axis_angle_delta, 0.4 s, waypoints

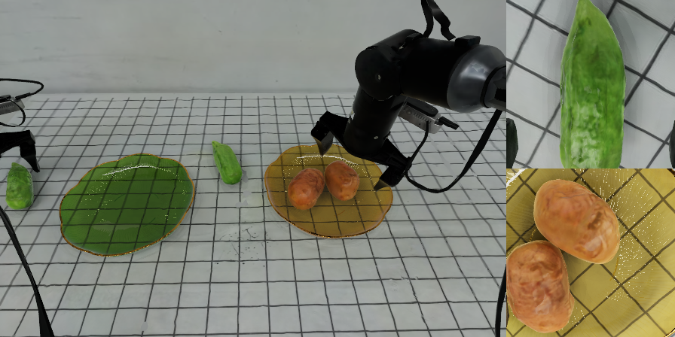R 393 -154 129, 26 -7 -96, -68 -72 -13, 101. L 447 489 66, 11 5 -99, 47 -88 1, 85. Camera 13 20 503, 71 -1 -71, -2 -100 0

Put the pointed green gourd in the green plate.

right rotation: -0.53 -0.06 -0.85 0.1; gripper: 10.2
left position: 0.8 0.5 -4.6; rotation: -0.33 0.89 0.32 3.1; gripper: 8.4
